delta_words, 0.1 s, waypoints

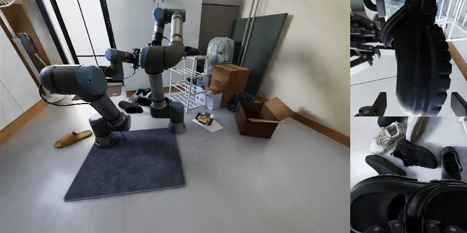R -175 166 1201, -24 97 -6, 96 25 11, 22. L -278 186 1164, 44 25 86, -23 96 -16, 88. Camera 700, 0 54 84, 100 0 0

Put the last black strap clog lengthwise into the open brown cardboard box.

R left 1 tipaway 0 close 22 L left 9 up 5 near 16 tipaway 0 close 1
